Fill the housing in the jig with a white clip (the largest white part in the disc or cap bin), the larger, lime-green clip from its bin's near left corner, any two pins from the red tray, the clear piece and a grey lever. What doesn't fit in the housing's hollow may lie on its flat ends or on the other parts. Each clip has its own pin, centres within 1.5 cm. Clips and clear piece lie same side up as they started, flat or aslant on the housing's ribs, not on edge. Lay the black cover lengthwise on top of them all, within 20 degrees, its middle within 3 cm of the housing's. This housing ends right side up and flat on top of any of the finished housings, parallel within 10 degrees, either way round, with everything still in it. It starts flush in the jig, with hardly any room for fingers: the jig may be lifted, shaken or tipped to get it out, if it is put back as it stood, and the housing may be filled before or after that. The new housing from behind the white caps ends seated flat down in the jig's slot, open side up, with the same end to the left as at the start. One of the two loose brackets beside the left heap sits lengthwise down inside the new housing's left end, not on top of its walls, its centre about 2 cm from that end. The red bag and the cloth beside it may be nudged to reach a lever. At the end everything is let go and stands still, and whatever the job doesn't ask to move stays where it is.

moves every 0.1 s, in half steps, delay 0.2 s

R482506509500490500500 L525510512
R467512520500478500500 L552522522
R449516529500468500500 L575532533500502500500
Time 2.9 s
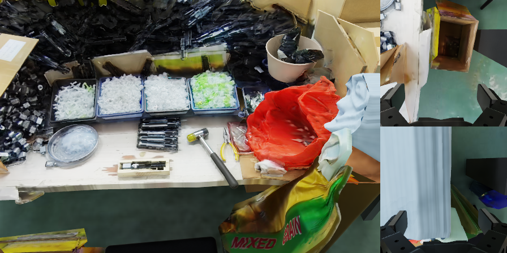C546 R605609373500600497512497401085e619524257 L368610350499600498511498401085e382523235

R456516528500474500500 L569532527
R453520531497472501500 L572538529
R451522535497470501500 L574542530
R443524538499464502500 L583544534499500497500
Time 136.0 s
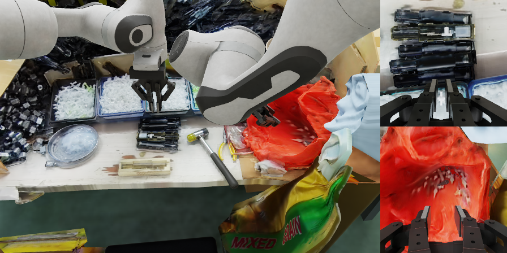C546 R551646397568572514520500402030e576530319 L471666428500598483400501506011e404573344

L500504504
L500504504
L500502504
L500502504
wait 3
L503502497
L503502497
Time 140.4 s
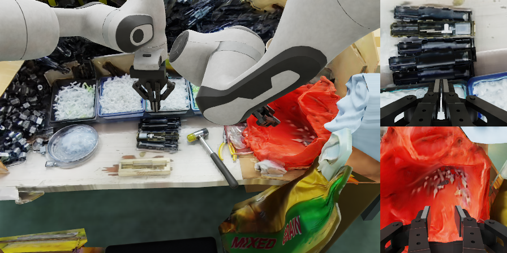C546 R551646397568572514520500402030e576530319 L471666429499599483400500505002e405574344

L500478491
L503480495
L503482497
L502488496
L503494495
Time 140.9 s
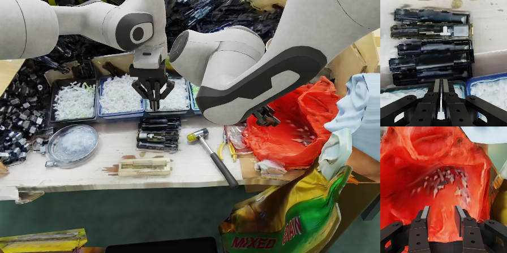C546 R551646397568572514520500402030e576530319 L471665428499598482400499505002e405573343

L503500495
L501504498
L500504500
L498502504
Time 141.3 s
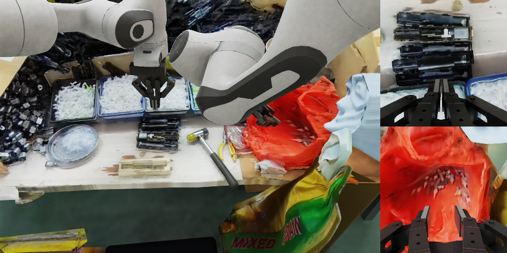C546 R551646397568572514520500402030e576530319 L471663427498598483400499505002e405572343

L500502504
L500500504
L503500503
L503500503
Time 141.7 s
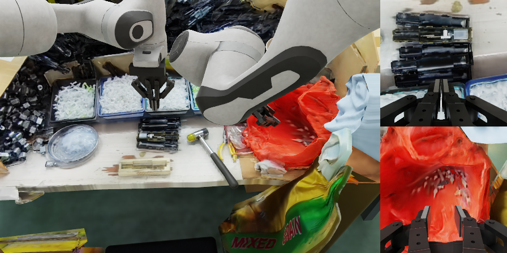C546 R551646397568572514520500402030e576530319 L471664427499598482400499505002e405572343

L505500503
L504500502
hold
hold
hold
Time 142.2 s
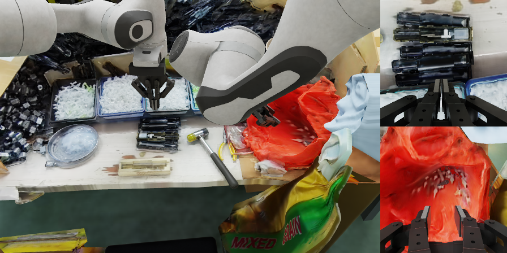C546 R551646397568572514520500402030e576530319 L471663427499598482400500505002e405572343

hold
L501494478
L504488458
L510488430500498500498
L513488411501496503498
L511492410500494504498
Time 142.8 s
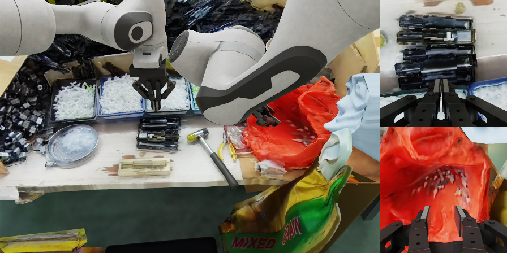C546 R551646397568572514520500402030e576530319 L473664425501598482400501505002e404570343

L505502414500494504498
L501508426500494504498
L498512437
L497512450
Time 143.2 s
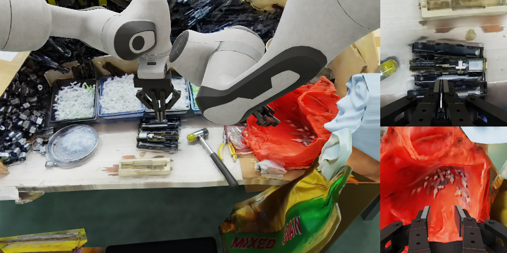C546 R551646397568572514520500402030e576530319 L477663413501598482400501504002e402561339

L496508461
L494510475
L493510486
L494512495
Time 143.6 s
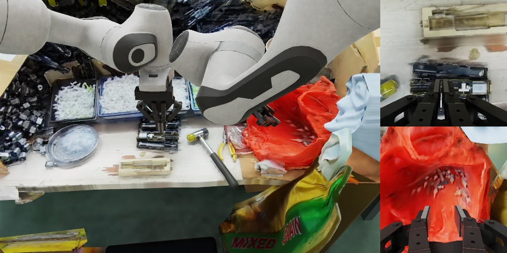C546 R551646397568572514520500402030e576530319 L477666406500598482400500503002e401557338

L496512500
L497514503
L497516503
L497512505
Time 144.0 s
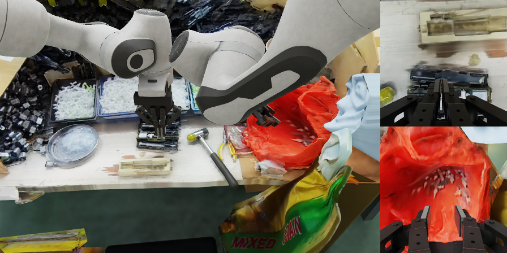C546 R551646397568572514520500402030e576530319 L477668404500598481400501503002e401556337

L499510506
L498506508
L499506511
L499504511
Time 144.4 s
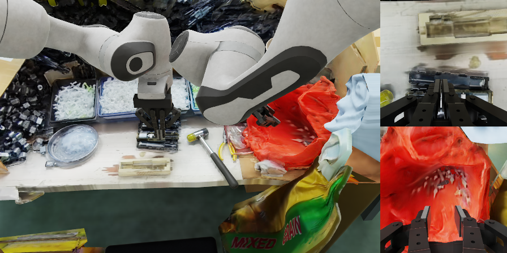C546 R551646397568572514520500402030e576530319 L476670403500598481400501502002e400556337

L499504511
L500504509
L501504507
L502504505
L502502505
L505502504
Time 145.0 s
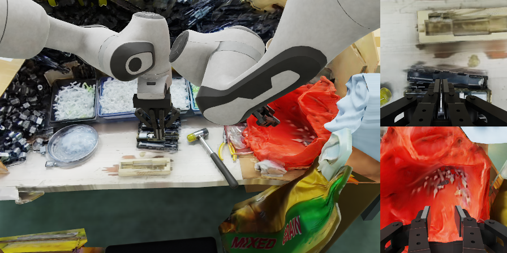C546 R551646397568572514520500402030e576530319 L476670404500598482400501501002e400556337

L505502504
L503500503
L500502504
L498502504
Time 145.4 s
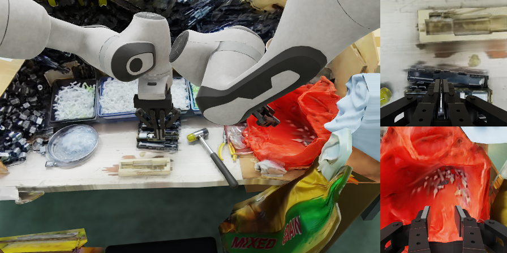C546 R551646397568572514520500402030e576530319 L476670404500598482400500502002e401556337

L498502504
hold
hold
hold
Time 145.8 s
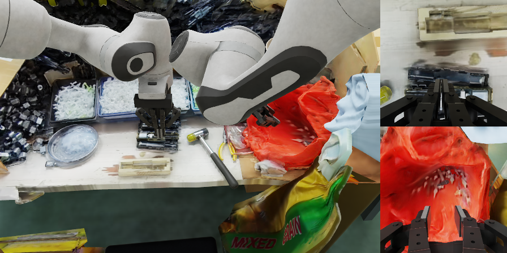C546 R551646397568572514520500402030e576530319 L476670405500598483400500502002e401557337

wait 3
L501502498
L503506499
L503508499
L502510501
L500512500
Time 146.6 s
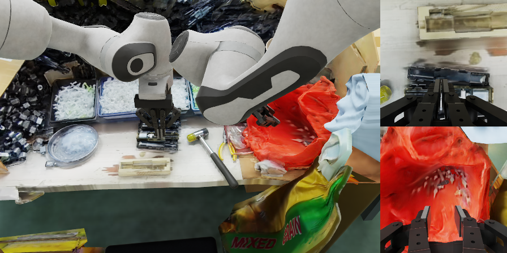C546 R551646397568572514520500402030e576530319 L476671405500598483400500502002e401557338

L498512499
L498510499
L498506499
hold
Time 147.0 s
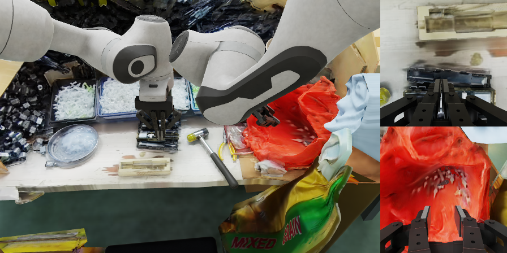C546 R551646397568572514520500402030e576530319 L476672404499598482400500502002e401558338

hold
hold
L499500502503498499514
L499500502503498499510
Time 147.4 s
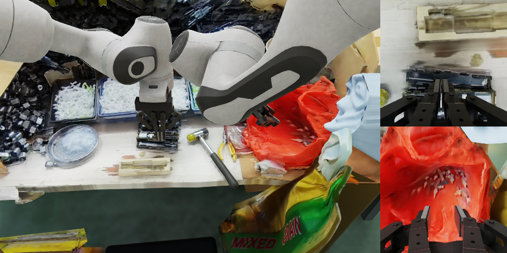C546 R551646397568572514520500402030e576530319 L476673404499598482400500502002e401558338

L499500502503498499507
hold
hold
L497500497
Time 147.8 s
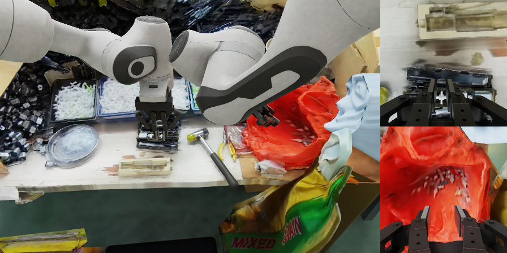C546 R551646397568572514520500402030e576530319 L476673405500598482400500501013e401558338

L498500495
L498500495
L497498497
L496496498
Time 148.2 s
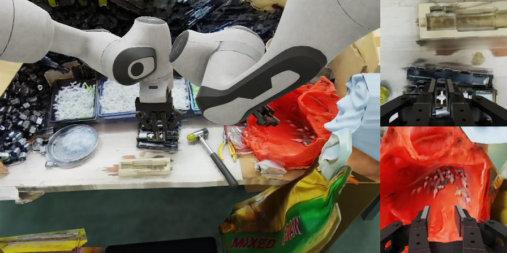C546 R551646397568572514520500402030e576530319 L477673405500598483400500501012e401558338

L496496498
L496496498
L496496498
L496496498
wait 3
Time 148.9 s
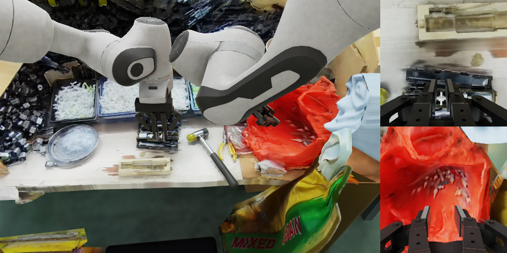C546 R551646397568572514520500402030e576530319 L476673404500599483400500501012e401558338

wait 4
L501492498
L499484497
L499456497
L499430497
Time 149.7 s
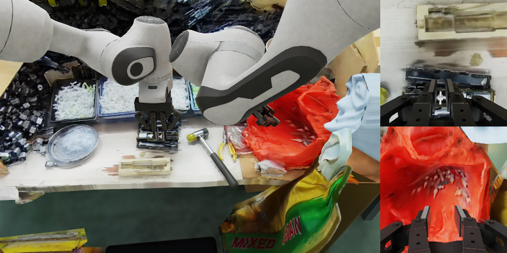C546 R551646397568572514520500402030e576530319 L476672404500599483400500501012e401557338

L487418499497494501500
L476414500496488500500
L463436505496474500506
L452458509495462502506
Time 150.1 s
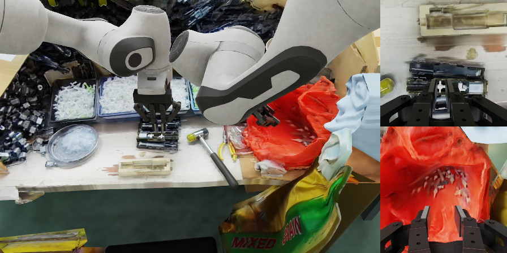C546 R551646397568572514520500402030e576530319 L476665407499599486400499500012e400554336

L443480513495454502505
L439494518495450502500
L437500522497448501500
L440500525500446500500
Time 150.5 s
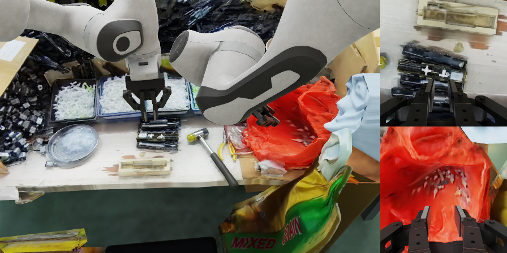C546 R551646397568572514520500402030e576530319 L468658410500599487402498482018e397549333

L442498526500446500500
L442496526500446500500
L444494527500446500506
L444494527502446501506
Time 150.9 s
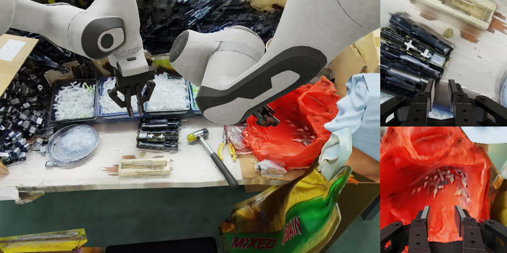C546 R551646397568572514520500402030e576530319 L457658416501599489411496456019e394547333

L446496526502446501500
L446496526503448499500
L446496526503448499500
L446496526501448498500
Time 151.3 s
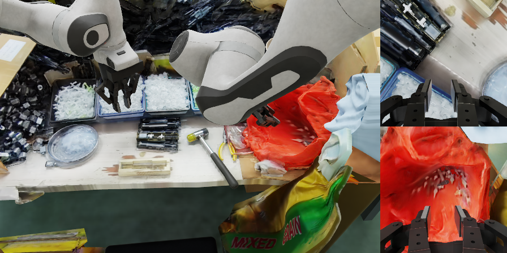C546 R551646397568572514520500402030e576530319 L447658421502600492426495433025e392546332

L445498528500446500500
L447498528503446499500
L447498528503446499505
L449498529503448499505
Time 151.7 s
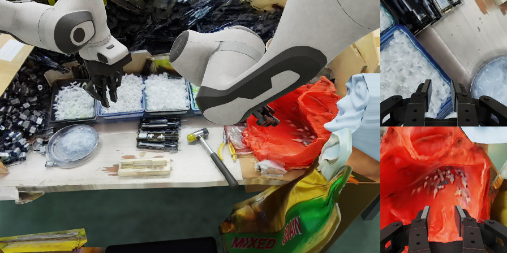C546 R551646397568572514520500402030e576530319 L437658427501600495447496415025e390545332

L449498529503448499500
L449498529503448499500
L451500530501448498500
L455500530501448498500
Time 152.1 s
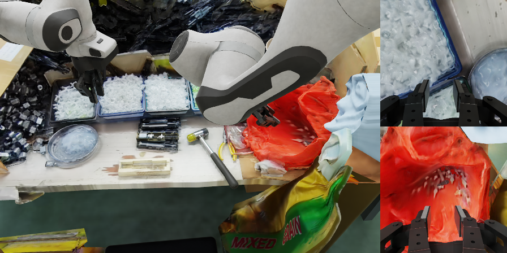C546 R551646397568572514520500402030e576530319 L426657432500600498472498404030e388544332

L474500523501462498500
L482504525501468498500
L491508524501470498500
L495510524499474497500
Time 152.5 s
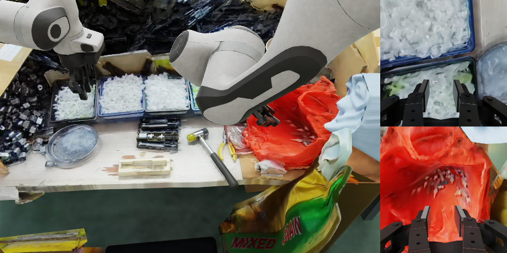C546 R551646397568572514520500402030e576530319 L418657435499600500495500400030e387544332

L502518521499482497500
L509526518500490496500
L517532515498496495500
L519536511
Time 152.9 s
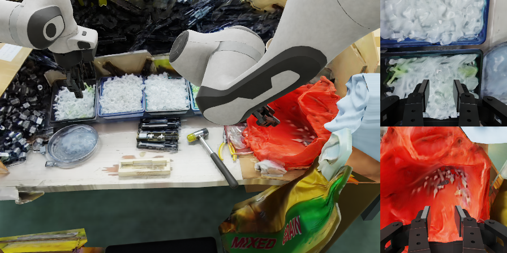C546 R551646397568572514520500402030e576530319 L413657437498600501508501400030e387545332

L519538511
L516536512
L516532512
L518524513
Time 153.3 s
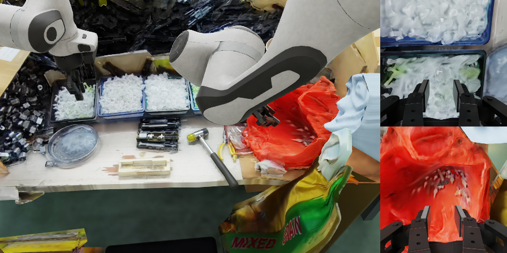C546 R551646397568572514520500402030e576530319 L413660437498600501510501400030e387546333

L518520513
L518516513
L518514513
L519514511
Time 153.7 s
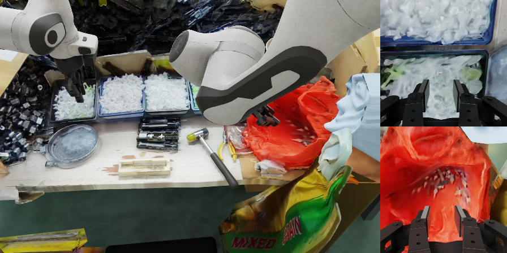C546 R551646397568572514520500402030e576530319 L412662437498600500510501400030e387546334

L516514512
L513512510
L507506508
L502502505
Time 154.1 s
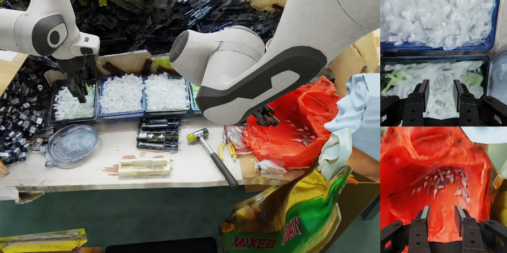C546 R551646397568572514520500402030e576530319 L414663438500600500511500401030e387548335

hold
L496494498
L496496494
L497496492
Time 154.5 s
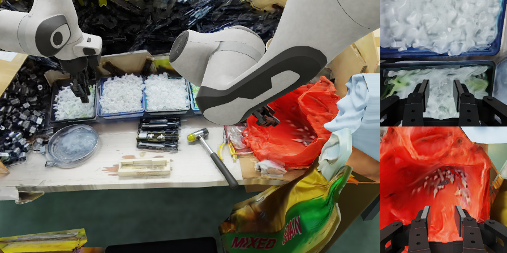C546 R551646397568572514520500402030e576530319 L415664440500600500511500401030e388549336

L499496493
L499496493
L499496493
L498496495
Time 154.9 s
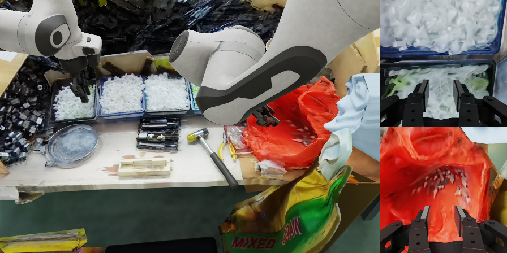C546 R551646397568572514520500402030e576530319 L415664440500600500510500400030e388549336

L500496496
L500496496
L499496497
L499504497500500500491
L500512500500500500491
L500518500500500500494
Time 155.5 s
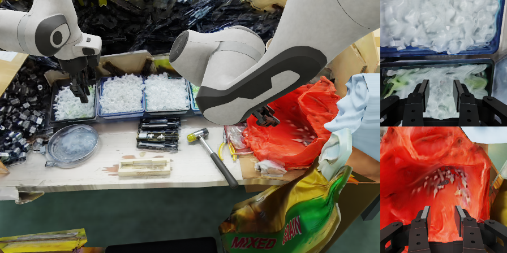C546 R551646397568572514520500402030e576530319 L415664439500600500510500400030e388549336

L500524500
L499528502
L500532500
L500534500
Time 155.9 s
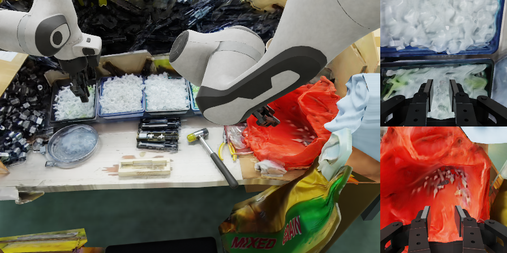C546 R551646397568572514520500402030e576530319 L415664439500600500510500400021e388549336

L499530502
L500524504
L499520506
L500518509
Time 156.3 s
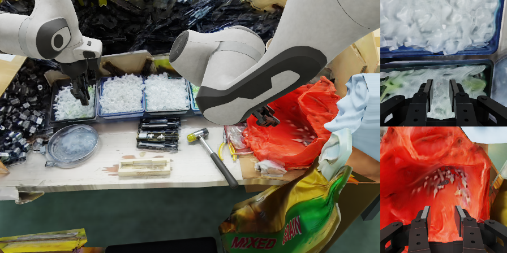C546 R551646397568572514520500402030e576530319 L415667438500600498510498400021e388550336

L501516507
L500512504
L501506503
hold
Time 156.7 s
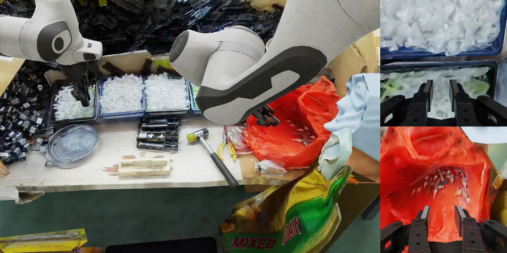C546 R551646397568572514520500402030e576530319 L415668439500600499510499400021e388551337

hold
hold
hold
hold
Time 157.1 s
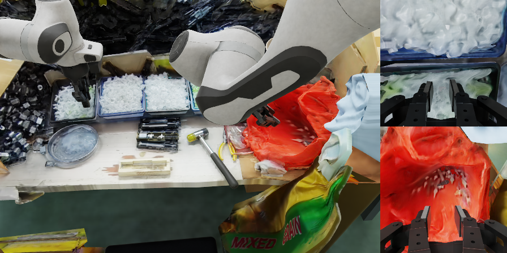C546 R551646397568572514520500402030e576530319 L415669439501600500510500400021e388551337

hold
L497496501
L497496501
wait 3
L499500502
L500504504
L499508502
L499512502
L499514502
L500518500
L500518500
L500518500
L500516500
L500516500
L500514500
L502510501
L502504501
